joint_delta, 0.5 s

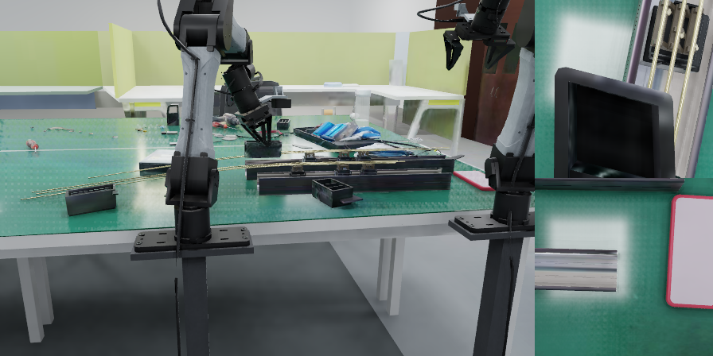R joints -12 76 98 -84 -5 -10, 270 -351 319, 48 -1 -88, 0 -100 1, 98. L joints -17 109 90 -63 23 60, 353 133 129, 1 -41 -91, -98 -17 6, 38. Camera -760 284 344, 95 -14 -27, -14 -99 0

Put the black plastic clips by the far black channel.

L674662730342551807462
